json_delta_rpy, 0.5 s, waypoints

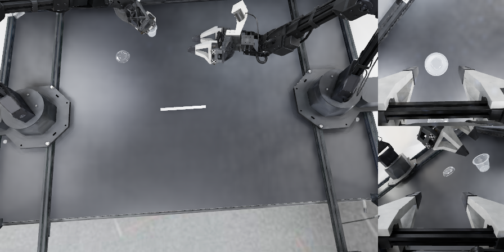R 162 -52 110, 21 96 -18, 82 -27 -50, 59. L 283 99 90, 29 -37 -89, -78 -62 0, 60. Camera -282 -7 817, 27 -1 -96, -6 -100 -1

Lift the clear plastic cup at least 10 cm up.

{"right": {"position": {"x": -54.6, "y": -33.3, "z": 32.6}, "rotation": {"roll": 7.3, "pitch": 10.3, "yaw": -1.8}, "grip": 1.00}, "left": {"position": {"x": 9.4, "y": -10.5, "z": -11.0}, "rotation": {"roll": -1.3, "pitch": -1.1, "yaw": -0.1}, "grip": 1.00}}
